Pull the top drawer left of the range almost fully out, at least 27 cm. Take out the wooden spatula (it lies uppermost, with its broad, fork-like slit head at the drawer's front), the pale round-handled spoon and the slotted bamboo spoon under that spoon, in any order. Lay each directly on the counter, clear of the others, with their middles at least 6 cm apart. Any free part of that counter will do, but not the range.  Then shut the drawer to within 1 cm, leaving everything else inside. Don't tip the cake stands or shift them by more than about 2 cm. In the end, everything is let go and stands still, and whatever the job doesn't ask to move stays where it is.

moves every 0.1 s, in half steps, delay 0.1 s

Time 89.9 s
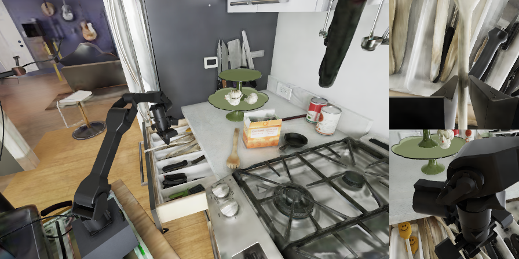C532 R452645447511599487563483424009

R482482497503474490491
R492474496505472488491
R496480498505480490491
R500478502505484490491
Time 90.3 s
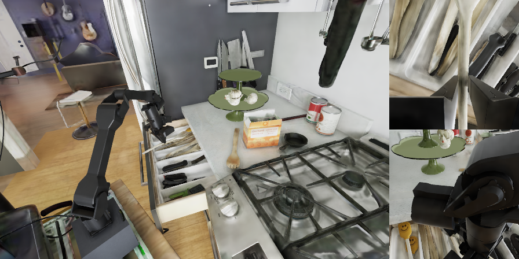C532 R449641447519598492575480436009

R506474502507486488491
R510470503509482485491
R506478504508486492491
R506478502506488492491
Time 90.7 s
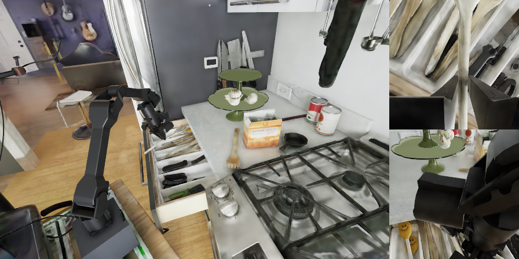C532 R451636447527596500579478443009

R508474504507486490491
R510470503509484485491
R508476502507488490491
R504488502504494496491
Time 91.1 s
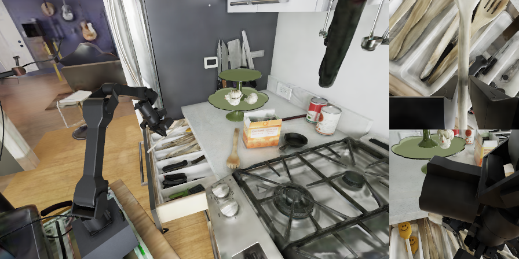C532 R452631448534594508582474449009

hold
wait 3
R502500502500498498491
R512498507500494498491
R525496515500486498491
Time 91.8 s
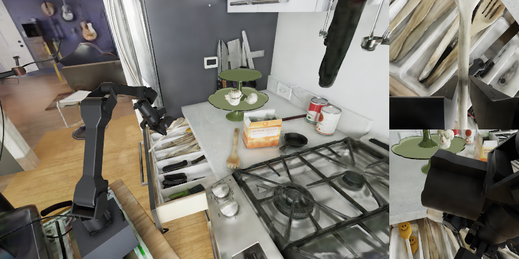C532 R453630448534593509583474451009

R541494522498480496491
R552492525498474496491
R562492528498470494491
R570490528498466492491
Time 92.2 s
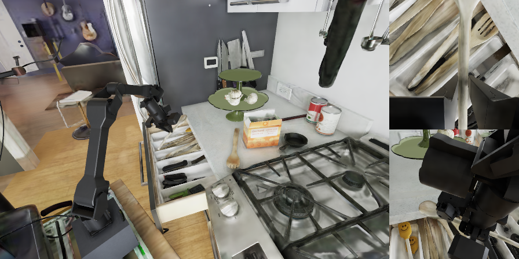C532 R463629453534593514590472466009

R578490525495464490491
R582488525495464488491
R581486521495464486491
R579486515495466486491
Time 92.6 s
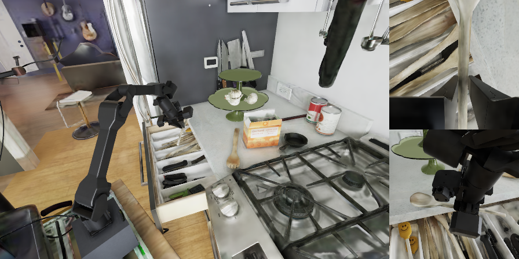C532 R479627458537591520593465489009

R577488512495468486491
R569490508495472486491
R556490505495478488491
R542494502495484490491
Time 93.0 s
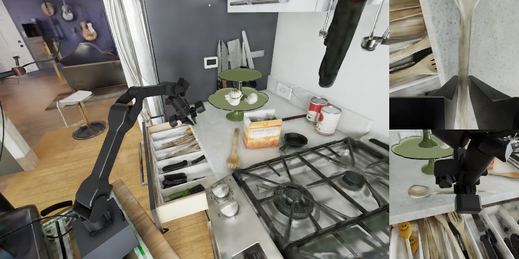C532 R493625460540588525590457509009

R524496503498490494491
R508500500
hold
hold
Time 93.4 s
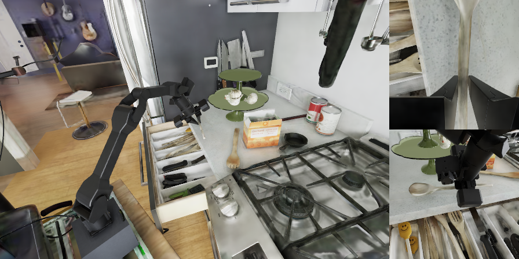C532 R495625460541588526588455513009

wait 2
R502504502
R502510502
R504512502
R504514500
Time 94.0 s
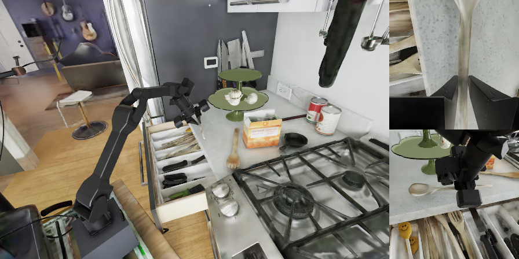C532 R496626461541588526588455513009

R504512500
R504512500
R502510502
R502510502
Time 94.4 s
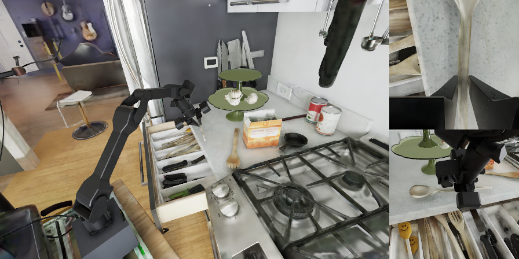C532 R496629461541588526588455513009

R504510500
R502510502
R502510502
R502510502
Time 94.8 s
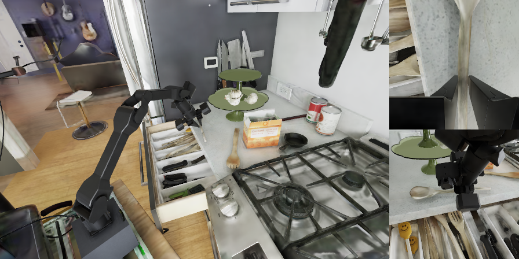C532 R497630461541588526588455513009

R504510500
R502510500
R502508500
R502504502
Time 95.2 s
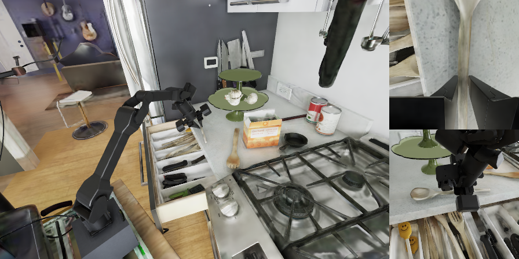C532 R497632461541588526588455513009

hold
hold
hold
hold
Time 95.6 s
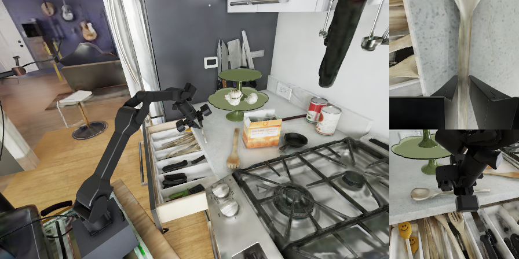C532 R498632461541588526588455513009

R500500500500500500517
R500502498500500500517
R498502500500500500516
hold
hold
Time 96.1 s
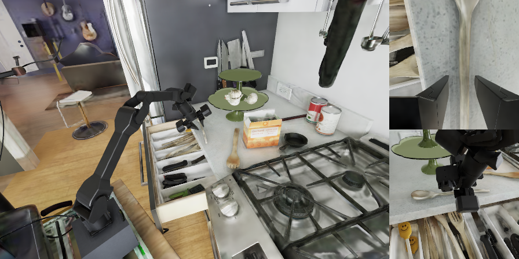C532 R497632461541587526588455513026

hold
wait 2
R500488498
R498478498
R498468498
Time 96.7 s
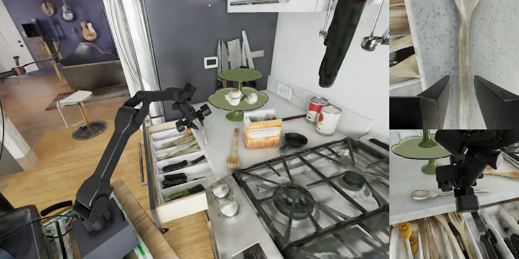C532 R497630461541588526588455513026

R498472500
R488480499502504500500
R482486495502506502500
R480488493504508502500
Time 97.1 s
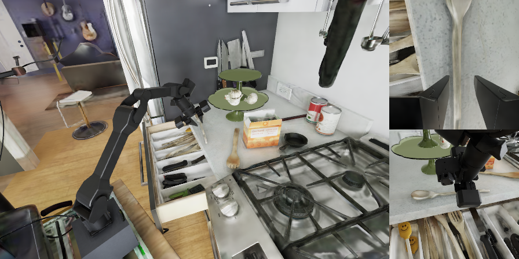C532 R495626461541587526589455511026

R484488495504508502500
R484490495502508502500
R484490497502506502500
R488492497
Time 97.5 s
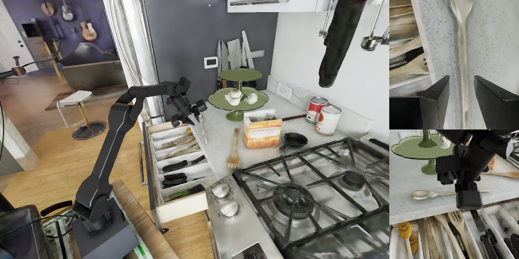C532 R492624459541588525590456506026

R490494497502504500500
R492494496502504500500
R490494497500506500500
R490494497
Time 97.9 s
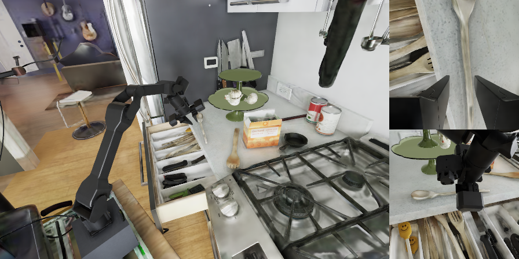C532 R490623459542587525590456503026

R492494498502504502500
R494494498
R494496498502504500500
R492496496
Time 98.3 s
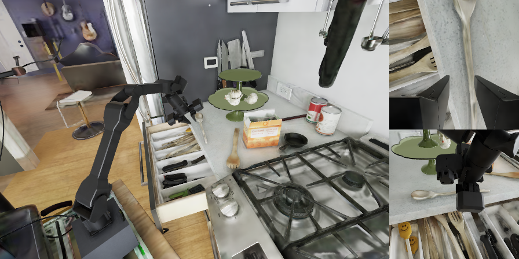C532 R488622458542587524590457501026

R492496496502504500500
R492494496
R494496498502504502500
R494496498
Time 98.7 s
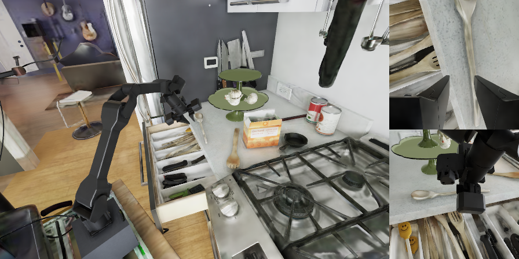C532 R487621458542587524590457499026

R492496498500504502500
R492494498
R496498498
hold
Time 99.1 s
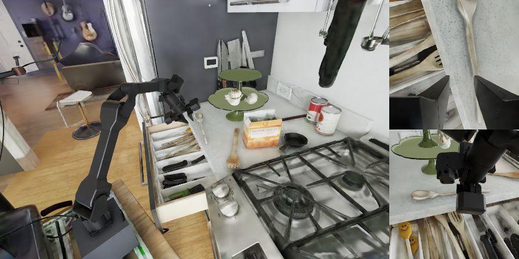C532 R485620458542588524591458497026

hold
hold
hold
R502502500502502500500
R498504502504506502500
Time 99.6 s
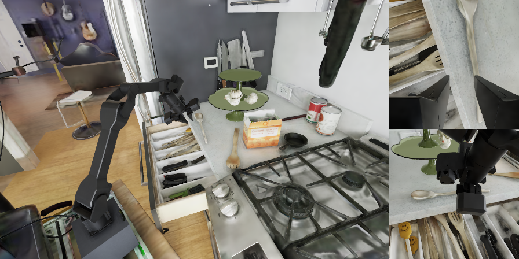C532 R485620457542588524590458497026

R496514502504514504500
R492526500506520506500
R486536503508524508500
R484542503509530510500
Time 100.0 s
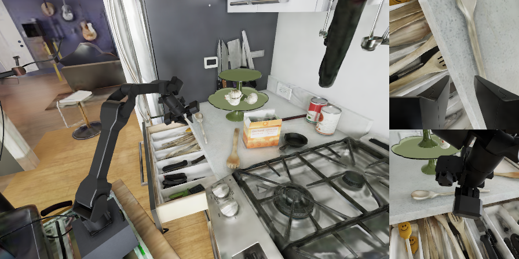C532 R484624458542588522591461484026

R484544501511534509500
R480550501513538511500
R478552501513540511500
R480556499513544511500
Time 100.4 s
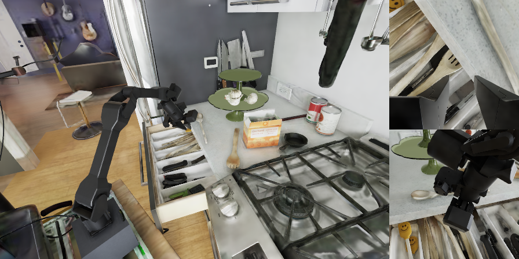C532 R480633458541589518585469458026

R478556497513544509500
R476556495515544509500
R476556495514546507500
R478556493514546507500
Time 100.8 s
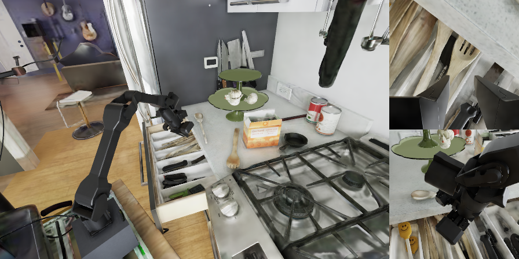C532 R476644457542590514569479431026

R477554491512542507500
R479548491512540507500
R481544491512538505500
R481540491510534503500
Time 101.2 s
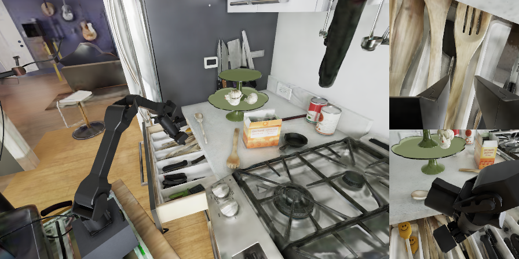C532 R472653454542591509547487413026

R482536493508528502500
R487528491506522502500
R490520495506516502500
R494512496504510502500
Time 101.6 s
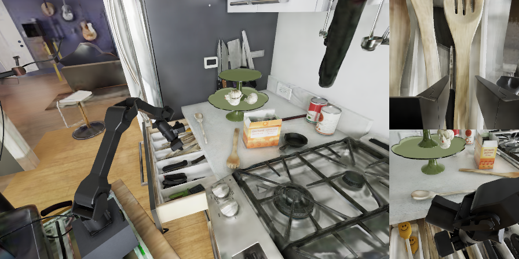C532 R469659453542590507532492406026

R498506498
hold
hold
hold
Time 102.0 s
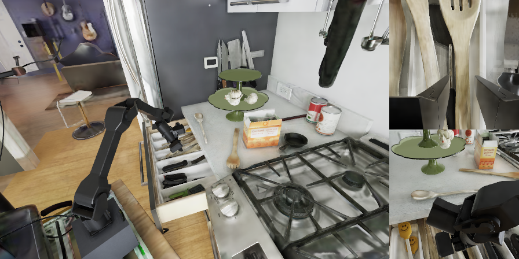C532 R469660453542590506530492405026

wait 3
R502506500
R502512500
R502516500
R502516500
R502514500
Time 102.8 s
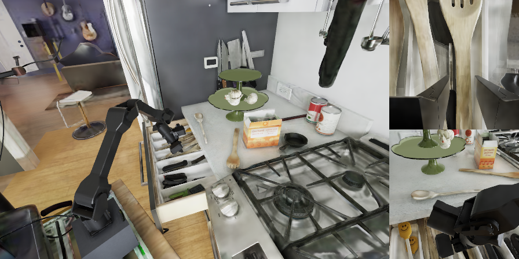C532 R470662453542590506530493405026

R502512500
R502510500
R502510498
R500508500
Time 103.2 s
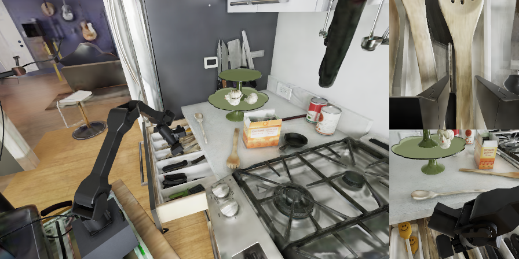C532 R470664453542590506530493405026

R502506500
R500510500
R500508500
R502510500
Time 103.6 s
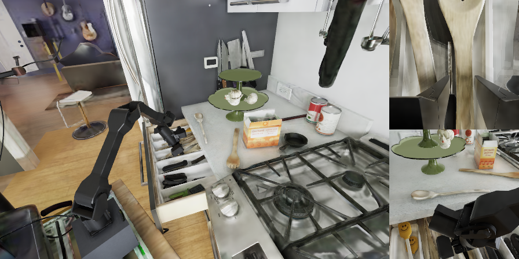C532 R470666453542590506530493405026

R502510500
R500512500
R502510500
R502510498
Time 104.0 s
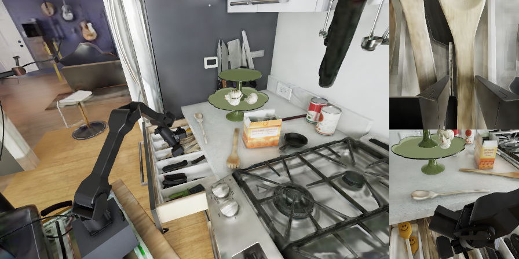C532 R471666453543590507530493405026

R500510496
R498510494
R498508496
R498510496
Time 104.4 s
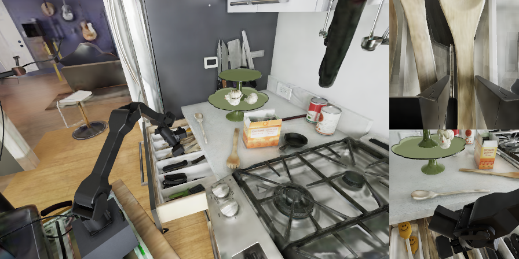C532 R471666454543590507530493405026

R498508496
R500508496
R498508496
R498508496
R498510494
R498510494
R498508496
R498508496
R498508496
R498510494
R498508496
R498504494
R500498492
R500502492
R500506496
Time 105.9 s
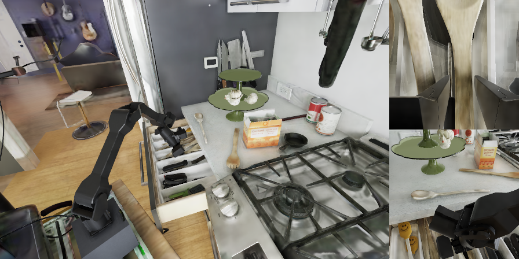C532 R471667452542591507530493405026

R498506500
R500510500
R498508500
R498504500
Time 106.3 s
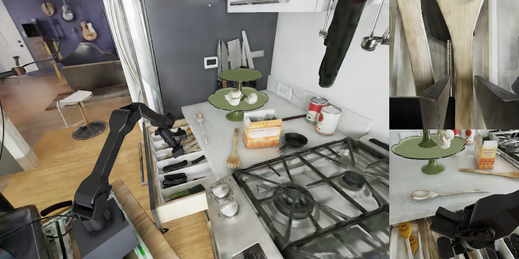C532 R471668453542591507530493405026

hold
hold
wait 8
R500500500500498500474
R502500500500500500474
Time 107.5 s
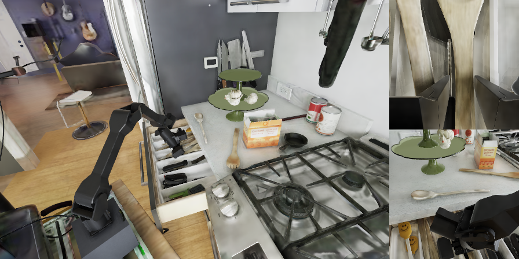C532 R471668453542590507530493405016

R500502500500500500484
R500500500500500500484
R500500500500500500484
R500488500498500502490
R500478498496500506490
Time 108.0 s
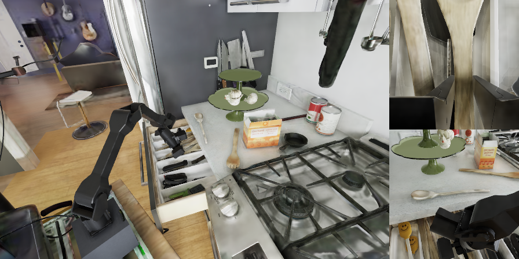C532 R471668453542591506531492405016

R500468502498498508490
R500474502500500506490
R500474502499500510490
R496474500495500514490
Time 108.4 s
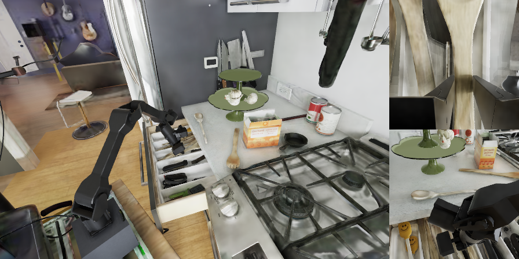C532 R471663453537593505531493405016

R496468500495498516490
R496470500495498516490
R500478500497500512490
R496478500497498512490
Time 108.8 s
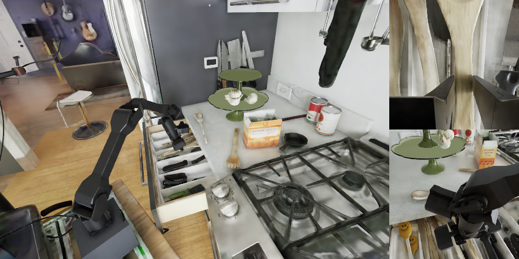C532 R470657452526597501532493406016

R494476498495498514490
R492468498493498518490
R494468498495498518490
R498478496497498512490
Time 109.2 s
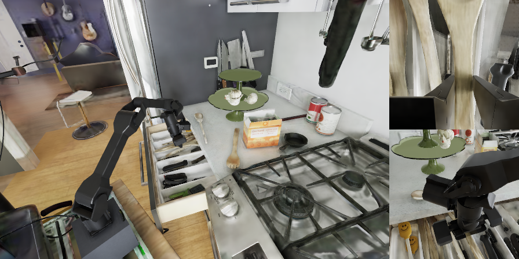C532 R469652452515599497534493406016

R490486495496492506490
R479490491494488506490
R473486490494486506490
R473484490494486506490
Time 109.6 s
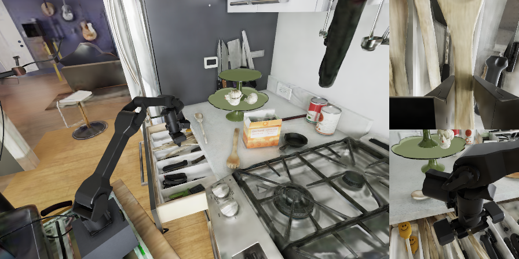C532 R466650451510599495540492409016

R475486491496486506490
R477488489496486504490
R475490489498486502490
R473492490498484500490
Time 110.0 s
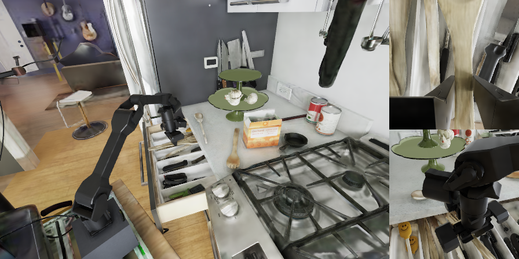C532 R461647448507600493549491413016

R473490490498484498490
R473490488498482500490
R484492493498490500490
R484492495500488498490
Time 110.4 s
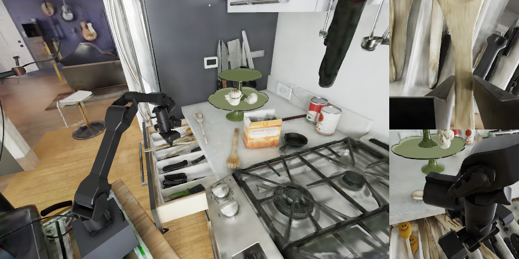C532 R456646447508599493558490419016

R482488493502486496490
R475488489502482496490
R477486489502482494490
R483490491500486496490
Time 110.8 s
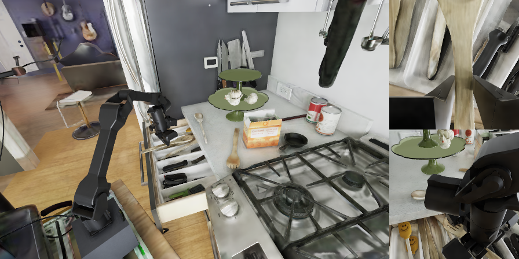C532 R452644444511599495565489425016

R492484492504484492490
R494476492507480488490
R494474492507478488490
R502474494509480485490
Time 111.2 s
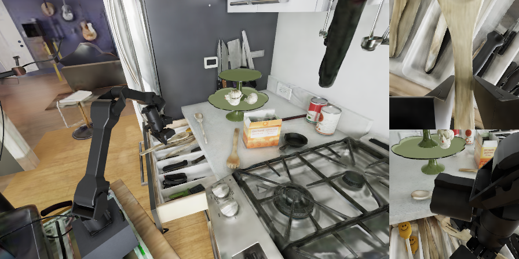C532 R450640443518598500574486434016

R508472496511480485490
R514472495511482483490
R512472497511482483490
R514472497513482483490
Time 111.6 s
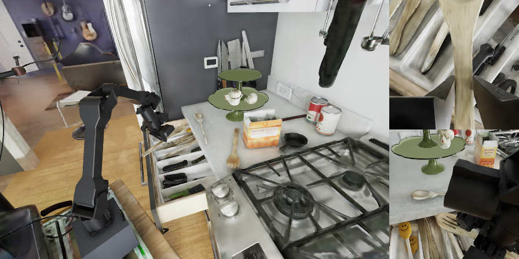C532 R452635442527596510580483442016

R514472497513482485490
R510480499507488490490
R502492500502496496490
hold
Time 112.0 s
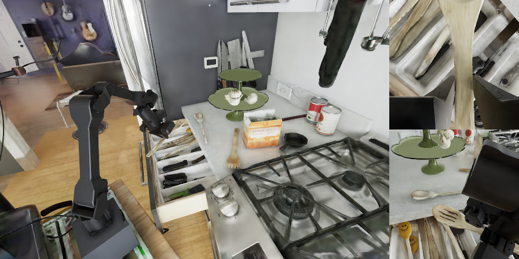C532 R454631442533593518584480449016

hold
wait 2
R504498502500498500490
R518498505500494498490
R539494512500490498490
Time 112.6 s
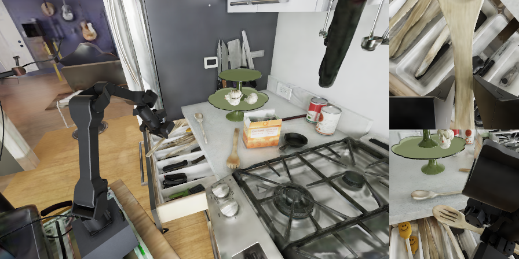C532 R455631442533593518584480450016

R557494513498484496490
R571490514496480496490
R587490511496478494490
R597490508496476494490
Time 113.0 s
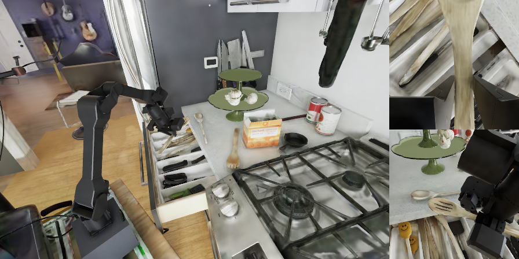C532 R469629445532592520589477461016

R604490502496474492490
R610488496493474490490
R612488489493474488490
R607488486495474488490
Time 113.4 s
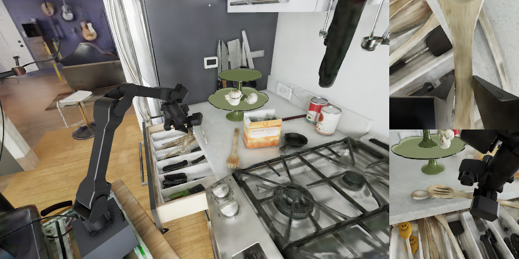C532 R490627444534591523593471478016

R601490480495476488490
R589490479495480490490
R573490480495484490490
R553494483498486492490
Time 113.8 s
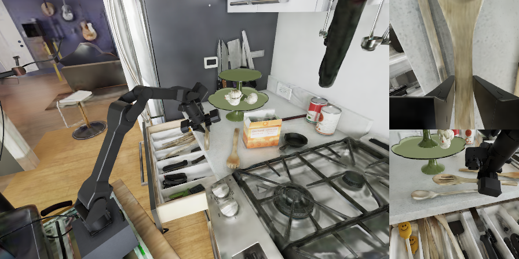C532 R508626440537590525593464493016

R533496488498492496490
R514498495
hold
hold
